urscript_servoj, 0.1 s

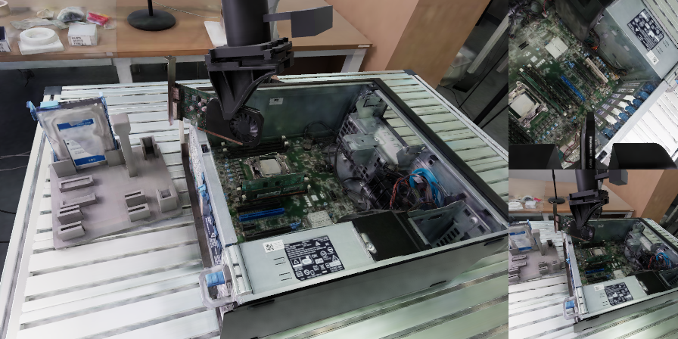R joints 6 121 135 -87 -17 -75, 437 53 236, 24 32 -92, 97 -16 20, 12. Camera 799 167 512, -68 -12 -72, -29 95 12
servoj([0.1037, 2.1123, 2.3490, -1.5155, -0.2903, -1.3019])
rq_move(213)

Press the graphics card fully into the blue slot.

servoj([0.2626, 2.0720, 2.3558, -1.5065, -0.2761, -1.5529])
rq_move(255)
